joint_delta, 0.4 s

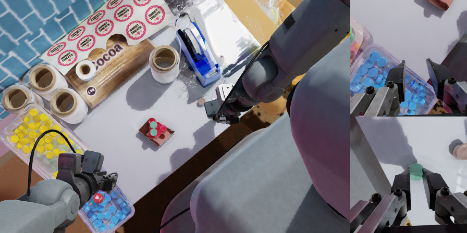R joints -19 53 -92 90 60 -20 18, 191 -77 25, 8 27 -96, 91 -41 -4, 18. L joints -15 -37 120 -98 -81 6 0, 238 248 122, 0 -31 -95, -71 -67 22, 26. Camera 101 143 1280, 13 -10 -99, -62 -78 0

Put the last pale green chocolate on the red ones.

R577689474451897283710494 L500500500500500500500499
